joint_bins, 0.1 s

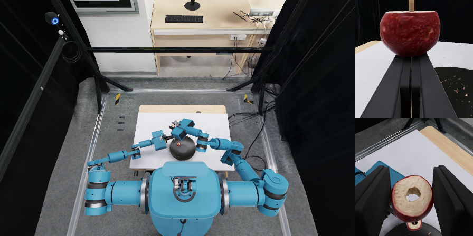R joints 147 -100 23 105 24 -84 -141, 449 71 295, 50 62 -61, 78 -63 0, 29. L joints -105 -62 164 -83 -1 -29 -21, 448 70 110, 27 -96 0, -96 -27 0, 1. Camera -99 18 1387, 49 2 -87, 1 -100 -1

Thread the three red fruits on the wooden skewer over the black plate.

128 128 128 128 128 128 128 95 128 128 128 128 128 128 128 0
